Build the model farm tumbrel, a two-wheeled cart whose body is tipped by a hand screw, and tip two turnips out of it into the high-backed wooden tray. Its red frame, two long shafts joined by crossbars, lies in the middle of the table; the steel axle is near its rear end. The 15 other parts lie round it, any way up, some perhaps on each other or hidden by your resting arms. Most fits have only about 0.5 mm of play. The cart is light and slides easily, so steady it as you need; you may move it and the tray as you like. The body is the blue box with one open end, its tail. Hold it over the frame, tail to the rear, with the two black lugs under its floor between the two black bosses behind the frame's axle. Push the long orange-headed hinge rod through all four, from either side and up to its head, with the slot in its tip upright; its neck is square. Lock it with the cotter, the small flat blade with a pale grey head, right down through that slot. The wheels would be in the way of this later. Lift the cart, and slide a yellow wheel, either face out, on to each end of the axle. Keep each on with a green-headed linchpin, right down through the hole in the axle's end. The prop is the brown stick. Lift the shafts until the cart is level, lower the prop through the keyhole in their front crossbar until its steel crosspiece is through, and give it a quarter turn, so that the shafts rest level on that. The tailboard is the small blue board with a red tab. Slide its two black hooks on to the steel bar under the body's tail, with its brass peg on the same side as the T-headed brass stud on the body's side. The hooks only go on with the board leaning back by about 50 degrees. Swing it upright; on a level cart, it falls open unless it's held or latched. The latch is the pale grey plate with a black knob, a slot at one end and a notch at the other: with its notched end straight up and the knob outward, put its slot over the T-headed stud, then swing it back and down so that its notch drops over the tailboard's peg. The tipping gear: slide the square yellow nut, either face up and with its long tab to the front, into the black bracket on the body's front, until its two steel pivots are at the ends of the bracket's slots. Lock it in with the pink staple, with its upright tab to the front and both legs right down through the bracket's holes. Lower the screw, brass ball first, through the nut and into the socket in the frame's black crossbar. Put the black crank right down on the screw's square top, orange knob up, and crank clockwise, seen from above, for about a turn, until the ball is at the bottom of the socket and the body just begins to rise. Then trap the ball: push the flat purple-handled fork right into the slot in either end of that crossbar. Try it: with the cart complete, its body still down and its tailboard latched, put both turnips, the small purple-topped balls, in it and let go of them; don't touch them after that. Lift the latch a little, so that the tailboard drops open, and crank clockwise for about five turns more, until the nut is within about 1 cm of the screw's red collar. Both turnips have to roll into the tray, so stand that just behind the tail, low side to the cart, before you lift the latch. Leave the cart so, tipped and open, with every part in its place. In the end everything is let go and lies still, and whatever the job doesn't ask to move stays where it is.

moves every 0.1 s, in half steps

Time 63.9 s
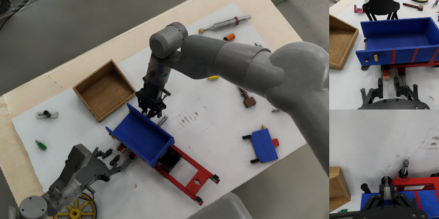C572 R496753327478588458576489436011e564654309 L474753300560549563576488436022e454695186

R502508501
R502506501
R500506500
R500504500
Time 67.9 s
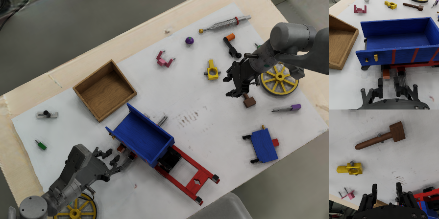C572 R555741344464593495509499400037e630633307 L474753300560549563576488436022e454695186

R574502519503526503500e564514459
R546502510501516503500
R547504512501516503500
R558504517503520503500
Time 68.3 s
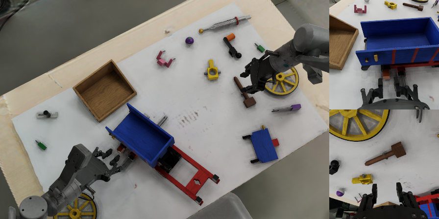C572 R567742348462592502495501400037e639635300 L474753300560549563576488436022e454695186

R574506519503526503500
R546504510501516503500
R546508510500516504500
R558510517502524507500
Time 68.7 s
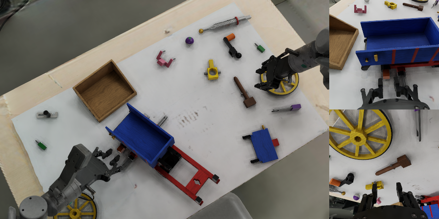C572 R577743351459591509481502402037e646636294 L474753300560549563576488436022e454695186

R574512521502528505500
R562512516502524505500
R551514514500520504500
R543514511500518504500
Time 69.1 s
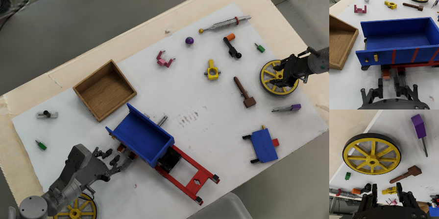C572 R588745354457589517465502406037e650636289 L474753300560549563576488436022e454695186

R535510510501514503500
R530508506501512503500
R521508506501510503500
R519510506499510502500
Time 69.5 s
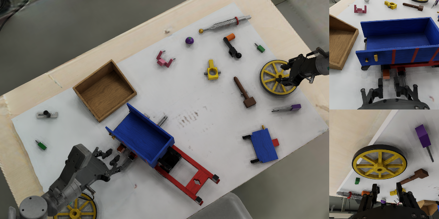C572 R593746356457588522458501409037e652637287 L474753300560549563576488436022e454695186

R516508504499508502500
R514506503501506503500
R514506503501506503500
R516508504499508502500
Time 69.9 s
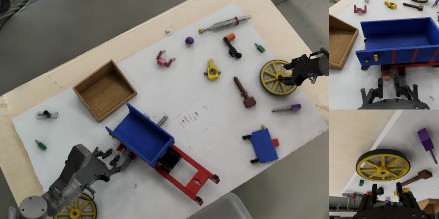C572 R595747357456587524454501411037e652637287 L474753300560549563576488436022e454695186

R514508503499508502500
R510504502
R504502500
hold
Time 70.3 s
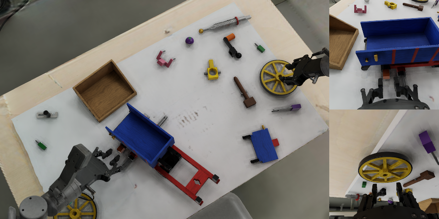C572 R597748357456586525451500413037e652637287 L474753300560549563576488436022e454695186

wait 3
R499510502
R497518503
R495524502
R495524502
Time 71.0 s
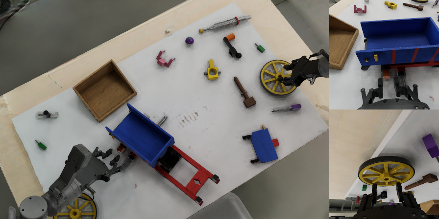C572 R596751358456586525451500413037e650637289 L475753300560549563576488436022e454695186

R493524502501498498494
R493522502500498500494
R496516500
R498514499
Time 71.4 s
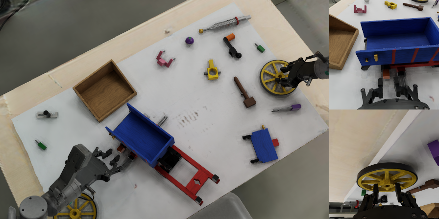C572 R595755358456586525451501413032e647638292 L475753300560549563576488436022e454695186

R496508499
R497506501e501508498
R497504501500500500480
R501502498498502499480
